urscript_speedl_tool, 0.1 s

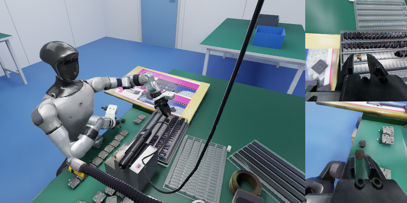R -199 686 791, 17 64 75, 97 1 -23, 20. L 82 623 784, 48 79 -38, -52 -10 -85, 29. Camera 729, 0 57 82, 100 0 0

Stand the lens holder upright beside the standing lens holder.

speedl(in_tool([-0.017, 0.000, 0.019, 0.00, 0.00, 0.00]), a=5) # right
rq_move(229) # right
speedl(in_tool([-0.024, 0.005, 0.035, 0.01, -0.17, 0.01]), a=5) # left
rq_move(160) # left
